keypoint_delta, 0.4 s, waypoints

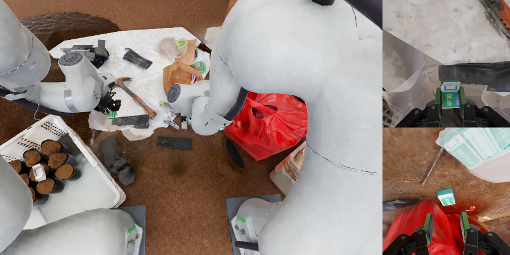R 158 804 367, 56 83 8, -11 -2 99, 46. L -338 790 401, 1 100 0, 100 0 7, 28. Camera 883, 4 92 39, 100 -5 0

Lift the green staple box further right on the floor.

R500506494498502511489505501 L500503501472500498527500502
